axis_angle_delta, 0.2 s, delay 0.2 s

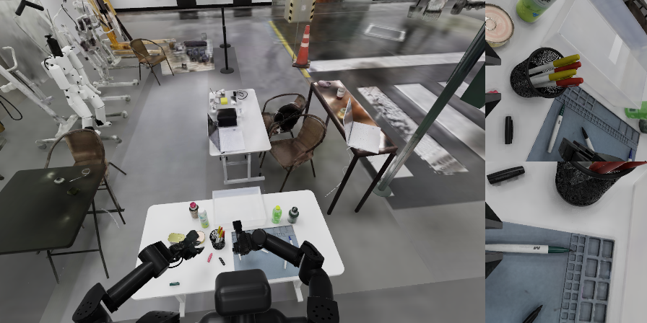R 453 13 82, 20 14 -97, 23 -97 -9, 24. L 452 222 170, 48 -49 -73, -79 -60 -12, 29. Camera -85 -9 1349, 70 -2 -71, -4 -100 -2

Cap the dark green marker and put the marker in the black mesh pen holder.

right position: 0.3 -0.1 -2.5; rotation: -0.89 0.31 -0.33 6.9; gripper: 2.6
left position: -8.6 10.3 -3.3; rotation: 0.80 0.33 -0.50 24.8; gripper: 2.9
